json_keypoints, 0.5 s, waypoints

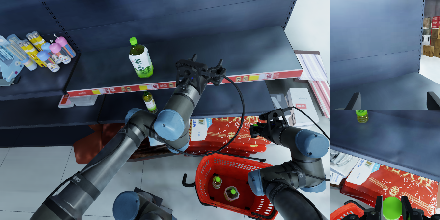R 516 -101 -133, 49 41 -77, 64 -77 0, 29. L 533 125 221, 99 -8 -12, -8 -100 0, 87. Camera 71 0 674, 42 35 -83, 38 -91 -19
{"right": {"points": [456.8, -150.2, -40.5, 500.1, -82.3, -132.7, 531.1, -119.7, -133.0]}, "left": {"points": [414.8, 135.0, 235.6, 529.2, 72.1, 220.5, 537.8, 178.7, 220.7]}}

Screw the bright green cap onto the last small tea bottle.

{"right": {"points": [453.1, -157.2, -40.8, 506.1, -99.9, -132.5, 518.9, -115.4, -132.5]}, "left": {"points": [441.7, 192.2, 64.2, 566.2, 156.7, 40.8, 550.2, 263.1, 41.5]}}
